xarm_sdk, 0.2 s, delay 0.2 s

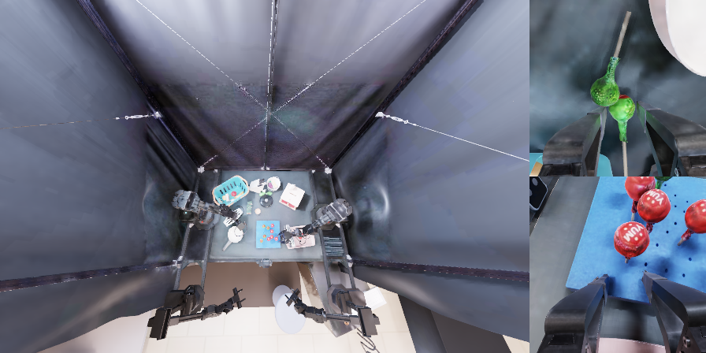R -168 -97 30, -17 78 -60, 98 22 1, 31. L -12 256 21, 9 10 -99, -70 71 1, 29. Camera -252 44 1246, 44 -3 -90, 0 -100 3
right.set_servo_cartesian([-168.4, -96.5, 30.1, 178.6, -53.0, 103.7])
right.set_gripper_position(426)
left.set_servo_cartesian([-11.6, 255.7, 20.7, 179.6, 7.8, -135.5])
left.set_gripper_position(403)

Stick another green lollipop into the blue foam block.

right.set_servo_cartesian([-171.3, -95.6, 29.0, 179.2, -52.6, 103.4])
right.set_gripper_position(420)
left.set_servo_cartesian([-11.2, 257.1, 16.1, 179.6, 7.8, -135.5])
left.set_gripper_position(389)
